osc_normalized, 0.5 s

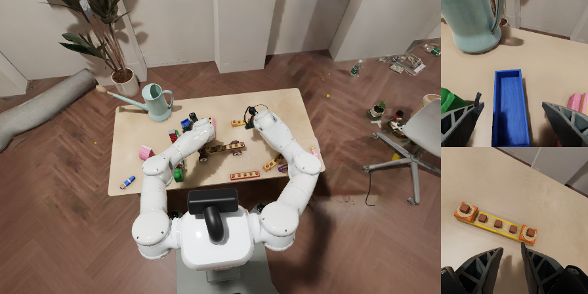R 644 -236 100, 57 10 -82, 45 -87 21, 21. L 646 116 90, 61 31 -73, 43 -90 -2, 71. Camera -138 -21 1304, 46 -1 -89, -6 -100 -2

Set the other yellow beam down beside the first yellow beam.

[0.239, 0.174, -0.085, 0.235, -0.119, -0.273, 0.48, 0.022, 0.032, -0.148, -0.014, -0.061, 0.085, -0.73]
